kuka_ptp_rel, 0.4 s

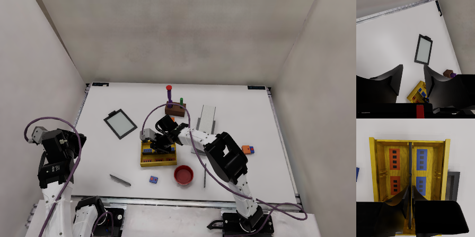R joints 45 125 87 -24 -32 -42, 300 89 35, -7 66 -75, 99 10 -1, 4. L joints 20 43 46 -37 -10 -48, 242 395 231, 71 45 -54, 70 -45 56, 44. Camera -127 -36 968, 56 3 -83, 4 -100 -1

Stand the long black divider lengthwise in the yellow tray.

R: PTP_REL {A1 0.14, A2 -0.02, A3 0.19, A4 -0.11, A5 0.33, A6 -0.05}
R: GRIP(18.5)
L: GRIP(44.2)
